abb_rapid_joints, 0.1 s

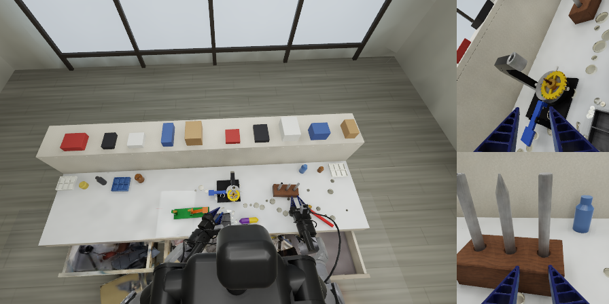R joints 11 -30 2 -79 2 -24 -60, 404 -392 65, 99 7 -14, 8 -100 1, 32. L joints 15 40 -36 -135 -15 22 106, 317 50 179, 75 -59 -30, -59 -40 -70, 34. Camera 31 19 1317, 49 -2 -87, -5 -100 0
T_ROB_R: MoveAbsJ [11.1,-30.0,2.4,-78.9,1.5,-24.3,-60.1], vmax, fine, tool0;
T_ROB_R: g_MoveTo 32.2;
T_ROB_L: MoveAbsJ [14.8,39.8,-36.4,-135.5,-15.4,21.7,106.3], vmax, fine, tool0;
T_ROB_L: g_MoveTo 34.4;

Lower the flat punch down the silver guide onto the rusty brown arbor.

T_ROB_R: MoveAbsJ [10.7,-29.4,1.6,-77.5,1.3,-25.3,-60.4], vmax, fine, tool0;
T_ROB_R: g_MoveTo 32.3;
